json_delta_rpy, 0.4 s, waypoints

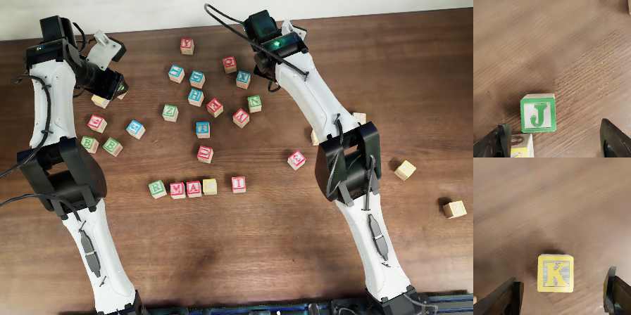R 567 -99 66, 43 -23 -88, -44 -90 2, 59. L 559 323 69, 33 -22 -92, -52 -85 2, 61. Camera 47 15 902, 34 2 -94, -5 -100 -4

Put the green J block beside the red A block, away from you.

{"right": {"position": {"x": 1.0, "y": 0.9, "z": 1.9}, "rotation": {"roll": 0.2, "pitch": -0.1, "yaw": 0.1}}, "left": {"position": {"x": 8.5, "y": 4.0, "z": -10.9}, "rotation": {"roll": 0.5, "pitch": 0.0, "yaw": 1.3}, "grip": 0.59}}
